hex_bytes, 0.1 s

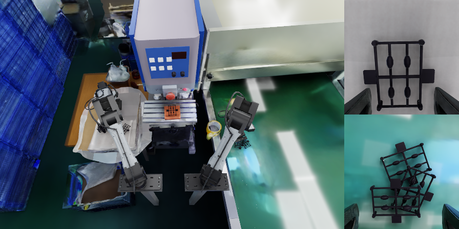R 399 1042 467, 42 89 -15, 16 -24 -96, 83. L -389 1020 667, -2 98 21, 100 0 10, 61. Camera 1106, -1 85 52, 100 1 0

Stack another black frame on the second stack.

80080080080080080028980F7F57F7800800800A90
